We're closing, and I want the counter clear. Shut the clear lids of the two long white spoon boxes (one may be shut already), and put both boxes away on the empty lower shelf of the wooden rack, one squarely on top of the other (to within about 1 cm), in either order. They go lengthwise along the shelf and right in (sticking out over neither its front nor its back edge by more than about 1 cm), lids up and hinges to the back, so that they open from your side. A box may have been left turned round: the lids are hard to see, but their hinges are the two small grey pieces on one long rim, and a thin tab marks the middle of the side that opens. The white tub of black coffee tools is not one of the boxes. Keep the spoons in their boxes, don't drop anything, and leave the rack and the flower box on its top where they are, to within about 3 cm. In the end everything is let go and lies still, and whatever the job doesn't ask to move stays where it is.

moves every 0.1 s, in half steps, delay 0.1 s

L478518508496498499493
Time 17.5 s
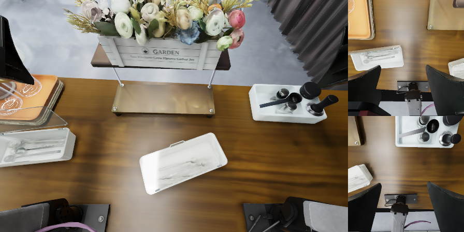C562 R589567304499589545600502498087 L412564305499587550600502499087

L455536517492496499493
L446544521492496499500
L443550525492498499493
L445548525492500497493
L450542522494500497500
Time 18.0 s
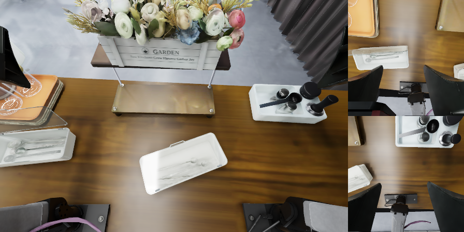C562 R589567304499589545600502498087 L401572308496590544600502505075

L447546523492502497493
L447544523494502497493
L449542524494502497500
L467530517
L473524516498502498493
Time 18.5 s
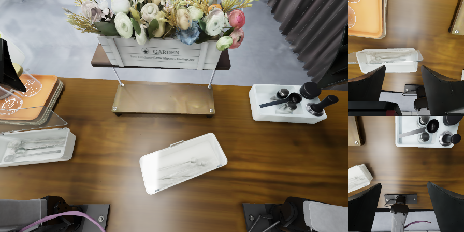C562 R589567304499589545600502498087 L391582312496592538600501508069

L475518514498502498493
L473520514498502498495
L475518516
L479510517502502498500
L484506513
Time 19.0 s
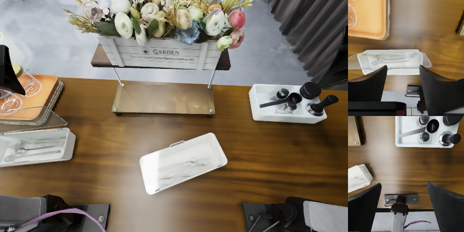C562 R589567304499589545600502498087 L386586313497594535600500509062

L484506513
L481504515504502501500
L481504515
L485502514502502500500
L488498512
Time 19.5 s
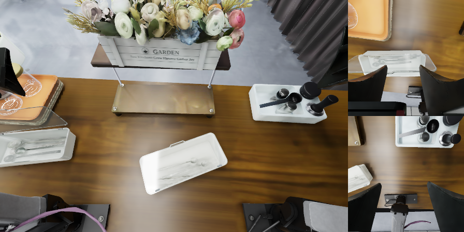C562 R589567304499589545600502498087 L384589314497594533600500509062

L492492511
L492488511506502501500
L492488511506502501500
L492488511506500501500
L497490508
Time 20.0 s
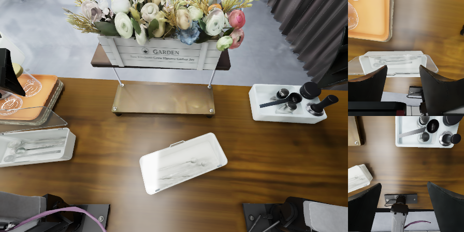C562 R589567304499589545600502498087 L383589315497594534600500509062

L499494506
L499498504
hold
hold
hold
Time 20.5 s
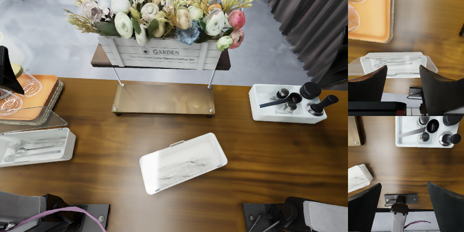C562 R589567304499589545600502498087 L383588315497594535600499509062

hold
R487502492500498498487 L501528496
R474504485500496498487 L499558492502502500500
R476504484500496498492 L508562477
R471496481505498497487 L514556452494502497500
R468494476505500493487 L514544442
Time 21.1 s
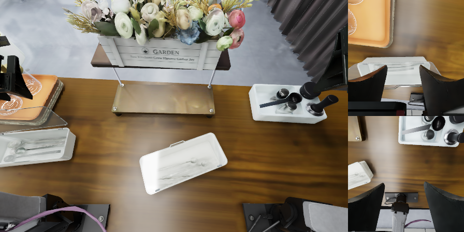C562 R585569303497591542600503502069 L382598316498594535600499509062

R475492480505500495493 L513528445
R479492480505502495487 L515514434
R477496480505502495487 L517506422
R477498480505502495492 L518504420
R475496480507502495486 L515510421
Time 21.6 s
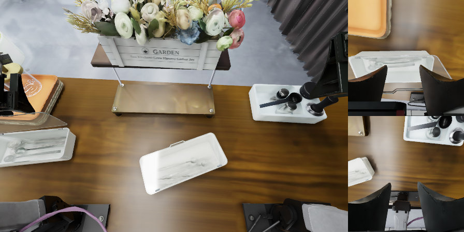C562 R579570299497591542600500506050 L383602304497593536600499510062

R473496477505502495487 L518526418502504500500
R479496480505502497493 L517528426
R479498480505504497487 L518540432506504501500
R473500477505504495487 L519554438510504500500
R477498480505502495493 L522552443507504497500
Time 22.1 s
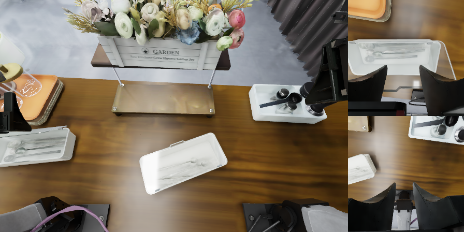C562 R572571296498591542600498510024 L383608291495591540599500511062

R477498478507504495488 L523560447509506497500
R476500476507504495488 L521566451512506500500
R479498478507504495492 L523560451511506498500
R477500478507504495494 L524550466507506497500
R472504473509502495494 L521542481507506497500
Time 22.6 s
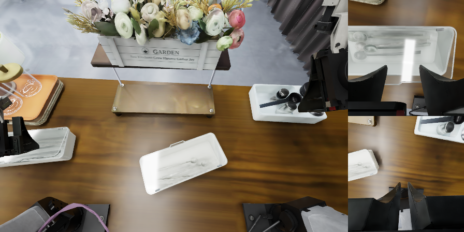C562 R565572291499591542599494514007 L383619283495588547599500510062

R465508466509500495500 L521534485505506497500
R468508464513500496500 L521526483
R473508469513502496495 L521486494502504498500
R480508474513504496495 L522452502506504499500
R483506479513506498500 L518424511510506502500
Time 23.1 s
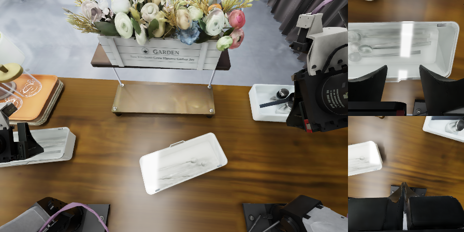C562 R558575284499589545598491520000 L386620281498588547600497509062

R492502486513508498500 L506428521513504506500
R489504484513506498500 L529444531511518506478
R482508477514502498500 L558458538507532505478
R485508481512502500500 L555466534505528505487
R483508479514504500500 L559472536507534509479
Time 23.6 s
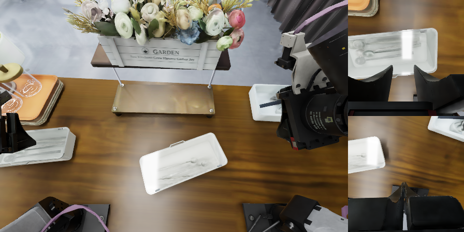C562 R553578279499588548596488524000 L390610288501586551600501497040

R478510476516502499500 L567480538504538511480
R473520469518500501500 L578482540504546513476
R476524472521500506500 L576482539504546515487
R480524472523502508500 L577484534505546517486
R482524475523500508500 L578486528505546517495
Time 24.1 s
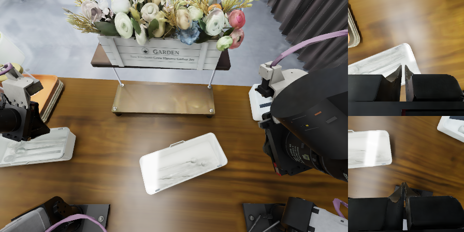C562 R546584271495585553594486531000 L406608297513585551594505466000

R490512488519504507500 L550490515504530513500
R491514490519504507500 L551488513506530513500
R488518488521502510500 L560488514508536514500
R491514490517502509500 L553488511508530512500
R491514492518502511500 L555488509508530512500
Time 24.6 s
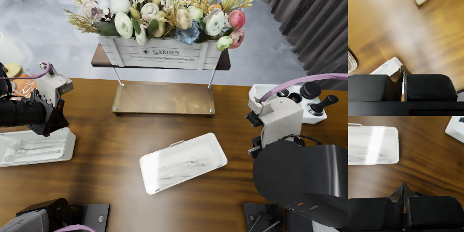C562 R542589266490580559592485535000 L419608300522585548582511444000

R488518490520500512500 L565488511508536514500
R491514490517500509500 L554490507506530511500
R493514495516502511500 L554490503508530512500
R489516494518500515500 L563494499508534512500
R494514497516500513500 L556496495507528509500
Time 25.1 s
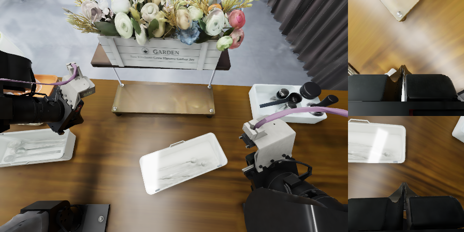C562 R539595262484575564591486540000 L431607302528585545567517427000

R494514499516500515500 L558496492509530510500
R492516499515498517500 L567498489508534512500
R496512499514498513500 L557500487507530509500
R496516499514498513500 L558500483507530509500
R490520498516496515500 L564502483509534510500
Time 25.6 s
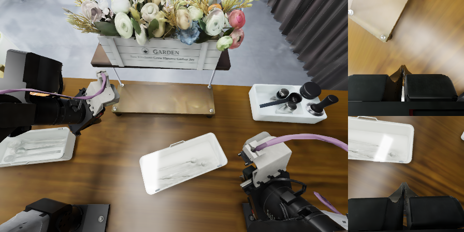C562 R538600260476571566589490544000 L444606301535584542549522415000

R494516501514498513500 L556502483507528509500
R495516503514498515500 L555506477507530509500
R491520503513496516500 L560508470509532510500
R496516501512496514500 L552508470507528509500
R497518504512498512500 L551514462507530509500
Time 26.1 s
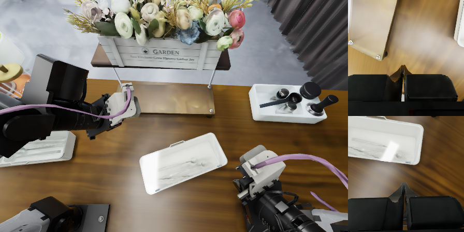C562 R535606258466565568587494549000 L460605297543582537525528407000

R493522505514498513500 L554516457507532509500
R495520505512498510500 L546518457507528509500
R494522513511500508500 L546526455504530511500
R493524519509502508500 L548530455506530511500
R496524522510500504500 L544532457504528511500
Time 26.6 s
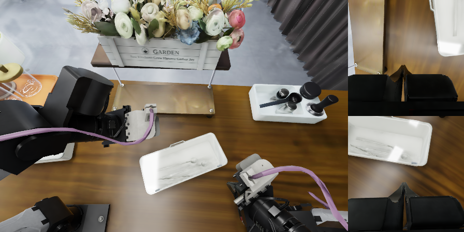C562 R532612257460561568586499551000 L472604291550581532506534406000

R503522521508500499500 L526550468502518511500
R503516517508500499500 L512560480500510510500
R502514514506500499500 L503564482498506512500
R502512513 L501560484496504511500
R502510511 L499552484498502510500
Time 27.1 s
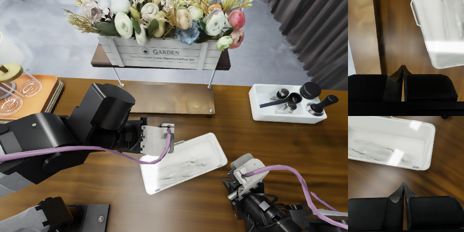C562 R532616260460559570586498551000 L478610289551581529497536407000

R503508509 L495546483498502510500
R501508506 L493544483496502510500
R501506506 L493542485497502508500
R501508506 L495542483497502508500
R501508506502498500500 L495542481497502508500
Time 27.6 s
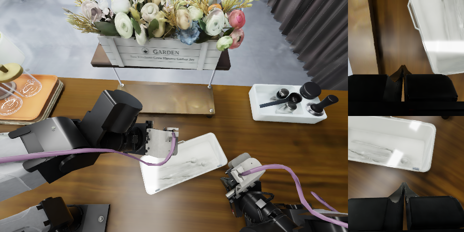C562 R531618261460558570586497551000 L480614290551580529496537407000

R503506505 L493538481497502508500
R503502505 L489532480496500510500
R503498505 L487528482497500508500
R501500504 L487526482497500508500
R502500502 L487526484497500508500
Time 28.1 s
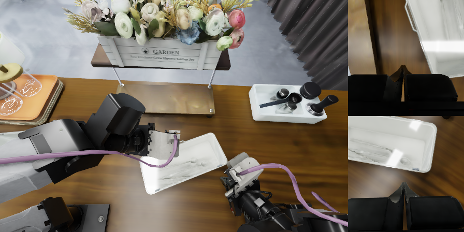C562 R532618261459559570585497552000 L481616289552581529495537407000

L487524484497500508500
L490518486499500506500
L493510491
L495504495
hold
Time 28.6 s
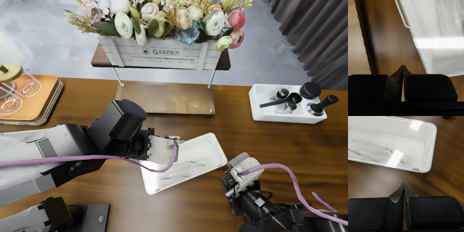C562 R532619261459558570585497552000 L479619287548583528493535407000

L500494500
L500494500
L502494500
L502496500
hold
hold
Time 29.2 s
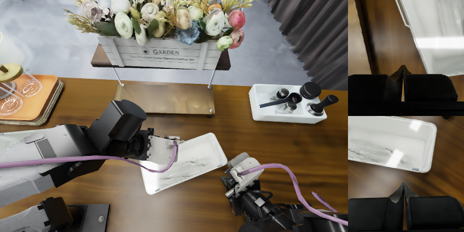C562 R532619261459558570585497552000 L479619287549583528493536407000

R497524506 L500524500
R492550509502502502500 L500550502498498500500
R494556521 L500558488
R495546530499502494500 L502554476493498505500
R502528535498492486500 L499538457499504506500
R511520530497480479500 L491526448503506505500
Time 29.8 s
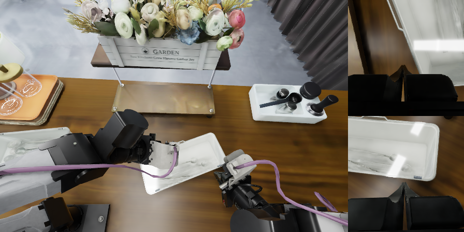C562 R529625268460554574588501547000 L480626284550582528493537407000

R511516528498470477500 L488512449510508502500
R504510527497464479500 L494504454513510498500
R493508527497462479500 L496502463512510500500
R487508526497460479500 L496506465512510502500
R477508530497458479500 L495506471512510502500
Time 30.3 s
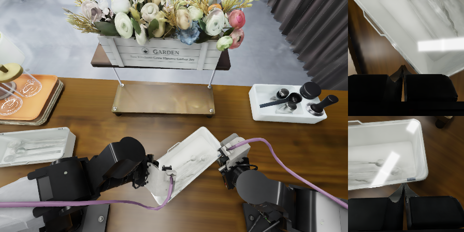C562 R533626277459558571583492555000 L479627274553579531485545412000

R468506535497458479500 L494506475514510502500
R453500539497458483500 L492506478514510502500
R438486544500458490500 L490506478514510502500
R427482548501460492500 L487506480516510503500
R423482550501462492500 L489504480516512503500
